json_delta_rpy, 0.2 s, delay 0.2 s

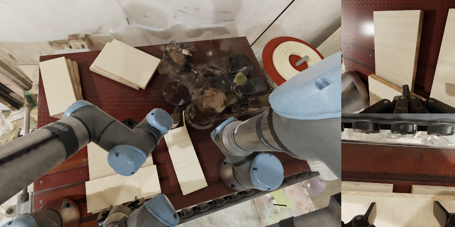R 2 118 54, 20 1 -98, -7 100 0, 88. L 149 120 70, -21 55 -81, 5 -82 -57, 0. Camera 88 0 747, 31 -18 -93, -23 -97 11

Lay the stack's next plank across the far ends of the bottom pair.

{"right": {"position": {"x": 9.7, "y": 1.8, "z": 1.4}, "rotation": {"roll": -0.1, "pitch": -0.2, "yaw": 1.9}}, "left": {"position": {"x": 9.3, "y": 6.8, "z": 1.3}, "rotation": {"roll": 0.0, "pitch": 0.0, "yaw": 1.9}}}
